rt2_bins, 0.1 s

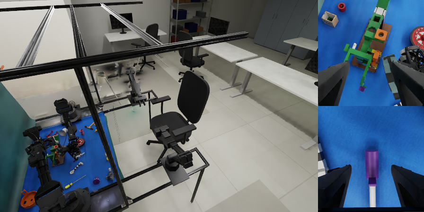R -14 82 32, 24 14 -96, 47 -88 0, 45. L 82 137 330, 18 -72 -67, -97 -24 0, 47. Camera -346 1033 1182, -32 -70 -63, -91 42 0

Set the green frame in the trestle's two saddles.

0 128 128 128 128 128 128 80 128 128 128 128 128 128 71
